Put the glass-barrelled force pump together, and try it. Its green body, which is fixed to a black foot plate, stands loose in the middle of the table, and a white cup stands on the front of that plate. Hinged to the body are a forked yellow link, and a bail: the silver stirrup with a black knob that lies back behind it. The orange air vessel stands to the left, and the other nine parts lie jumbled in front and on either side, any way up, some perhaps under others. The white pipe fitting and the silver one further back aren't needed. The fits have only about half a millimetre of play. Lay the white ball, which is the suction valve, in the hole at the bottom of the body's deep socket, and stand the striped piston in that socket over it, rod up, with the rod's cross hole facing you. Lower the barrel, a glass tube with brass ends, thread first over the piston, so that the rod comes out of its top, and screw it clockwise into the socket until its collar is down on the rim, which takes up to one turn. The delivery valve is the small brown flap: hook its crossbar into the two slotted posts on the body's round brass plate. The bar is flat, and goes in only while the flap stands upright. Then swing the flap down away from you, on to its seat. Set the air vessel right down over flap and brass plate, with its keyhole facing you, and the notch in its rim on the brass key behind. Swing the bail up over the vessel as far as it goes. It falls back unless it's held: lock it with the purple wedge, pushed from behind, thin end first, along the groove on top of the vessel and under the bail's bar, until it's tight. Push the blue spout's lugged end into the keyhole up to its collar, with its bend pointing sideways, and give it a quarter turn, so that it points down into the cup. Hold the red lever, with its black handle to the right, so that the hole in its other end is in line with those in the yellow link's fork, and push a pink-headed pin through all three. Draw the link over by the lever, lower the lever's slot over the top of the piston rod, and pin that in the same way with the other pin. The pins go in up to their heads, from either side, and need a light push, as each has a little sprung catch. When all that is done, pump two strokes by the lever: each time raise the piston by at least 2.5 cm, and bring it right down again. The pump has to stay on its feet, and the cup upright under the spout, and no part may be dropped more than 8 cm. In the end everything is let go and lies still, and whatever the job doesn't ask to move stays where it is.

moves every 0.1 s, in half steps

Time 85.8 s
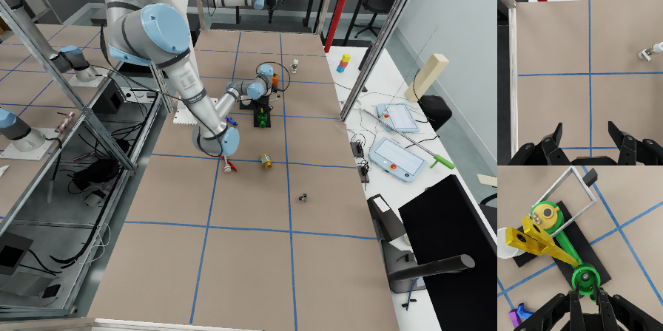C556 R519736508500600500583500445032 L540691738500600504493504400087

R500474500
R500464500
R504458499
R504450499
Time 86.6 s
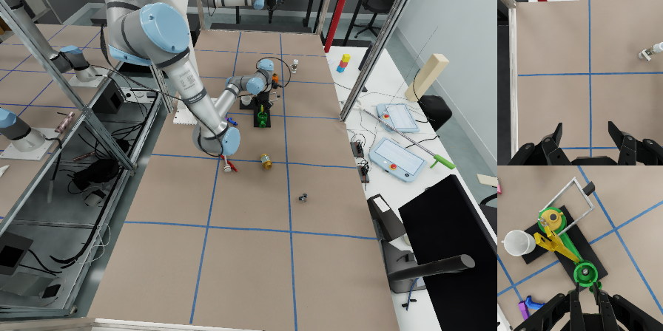C556 R518729507500600500583500445032 L540691738500600504493504400087

R504486501
R504490501
R504492501
R504492501
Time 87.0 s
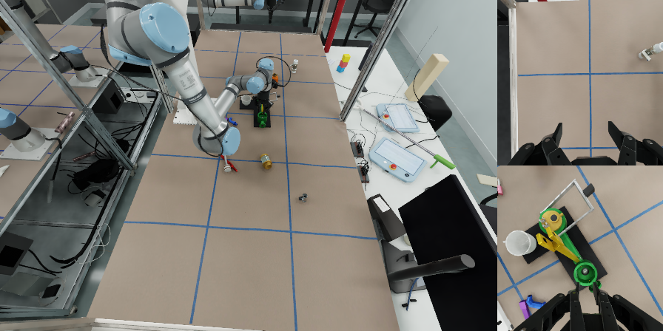C556 R518728507500600500583500445032 L540691738500600504493504400087

R503494503
R503496503
R501500503
hold
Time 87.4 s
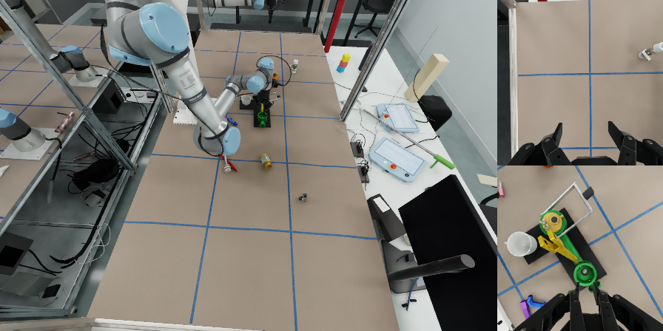C556 R519727508500600500583500445032 L540691738500600504493504400087

hold
hold
R499504497
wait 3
R480516480494496500500
R428546428480482501500
R358580351463462504500
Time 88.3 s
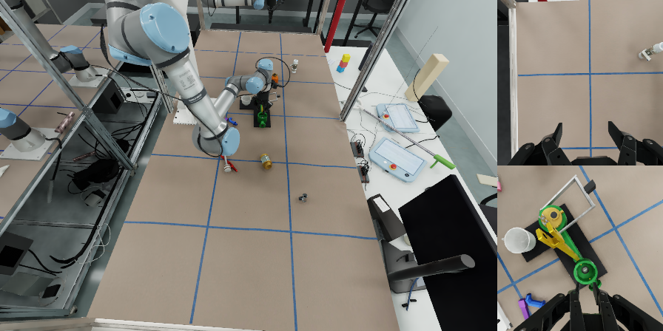C556 R516729505500600497585499447032 L540691738500600504493504400087

R367572361464464504500
R314580291450444508500
R356556334462454505500
R316546273448434509500
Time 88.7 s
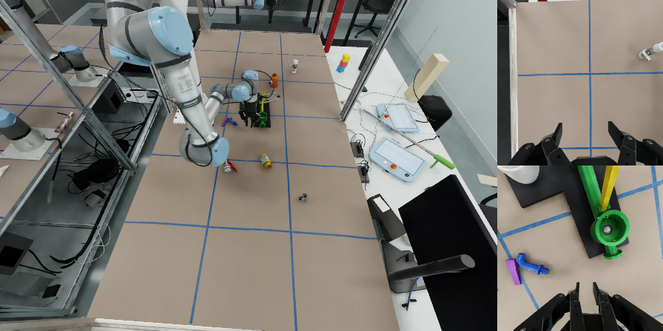C556 R497739484500598480593493464032 L540691738500600504493504400087

R360526320459448509500
R334506269447430513500
R377496322458446510500
R367472289451432512500
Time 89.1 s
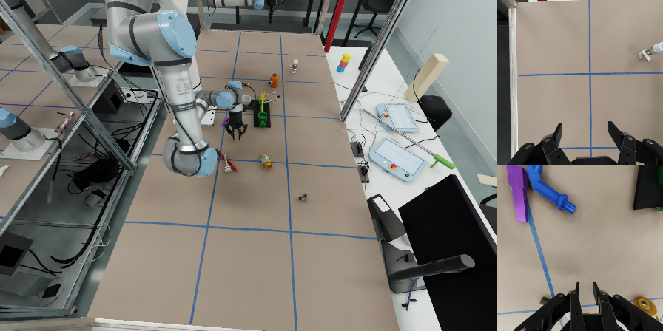C556 R480742462503593463599492487032 L540691738500600504493504400087

R379454291450430514500
R400448316455436514500
R431456367467452509500
R459468418478470507500
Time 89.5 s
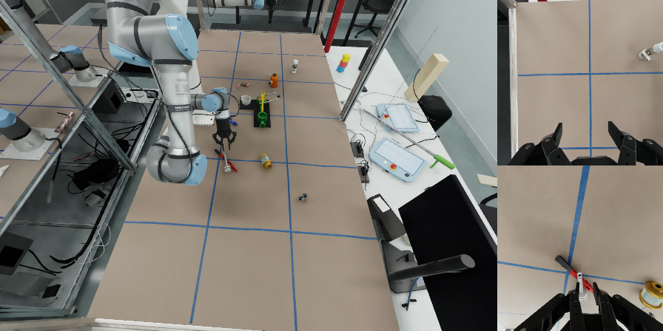C556 R466737437511584447599498517032 L540691738500600504493504400087

R479480457488484504500
R490488480495492502500
R494494492
R499496497
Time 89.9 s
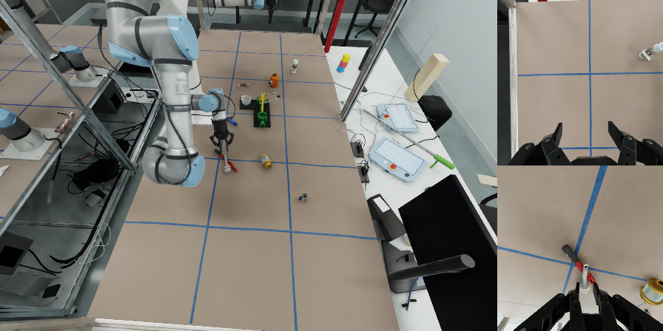C556 R464735433512582444598500521032 L540691738500600504493504400087

hold
hold
hold
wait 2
R501510498486500497495
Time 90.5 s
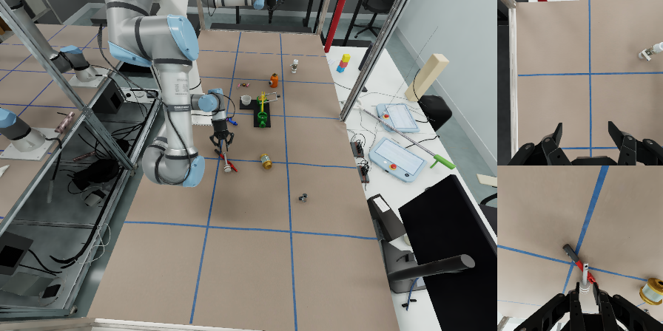C556 R464735433512582444598500522032 L540691738500600504493504400087

R502518494471500492495
R503526491457500489495
R502532488449500488490
R504534484451500489500
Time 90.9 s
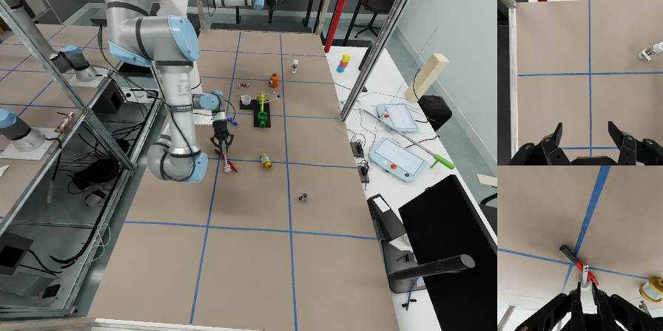C556 R464737432515574435598500522026 L540691738500600504493504400087

R506534479457498491500
R505534474463498491500
R506528479474498495505
R505526474484500496505
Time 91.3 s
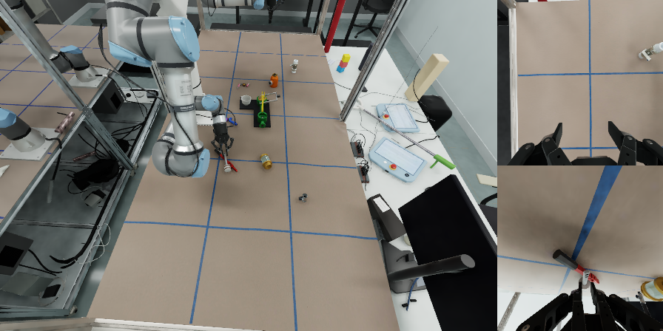C556 R465741430518561423597500522022 L540691738500600504493504400087

R506526472490500499505
R505522474496500499505
R505516480
R504510484
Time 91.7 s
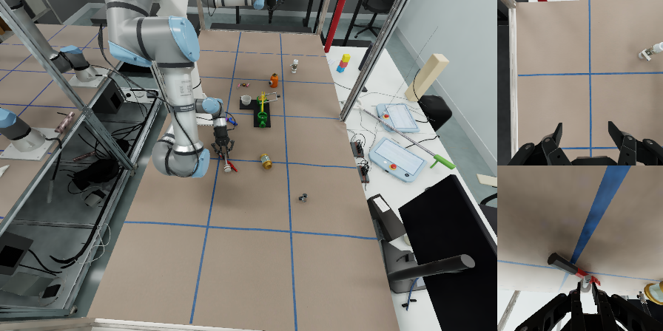C556 R466744427518558421597500523027 L540691738500600504493504400087

R503506491
R502504494
R501502496
hold
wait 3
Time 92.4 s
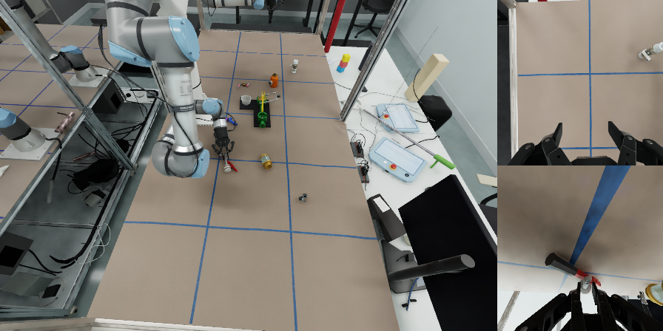C556 R466744426518558421597500523027 L540691738500600504493504400087

R500500500498500499474
R500500500500500500474
R500500500500500500474
hold
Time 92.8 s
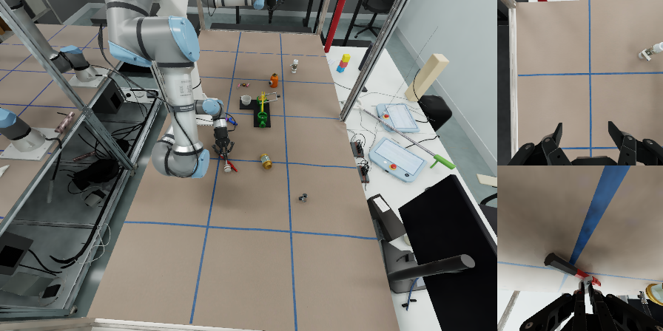C556 R466744426518558421597500523012 L540691738500600504493504400087

R499500502500500500488
R499500502500500500489
R499500502500500500489
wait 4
R500488500
R500476500
R500472500
R500464500
